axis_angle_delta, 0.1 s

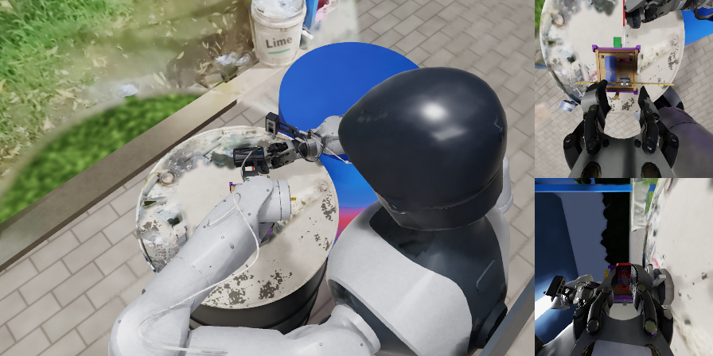R 490 -80 130, 41 91 0, -1 0 -100, 22. L 359 43 238, 38 -31 -87, -63 -77 0, 50. Camera -13 398 1192, 36 -37 -86, -72 -70 0

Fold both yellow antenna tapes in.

right position: -0.1 0.0 0.1; rotation: 0.33 0.40 -0.85 0.7; gripper: 0.0
left position: 0.0 0.0 -0.7; rotation: -0.47 -0.60 -0.65 0.8; gripper: 5.1
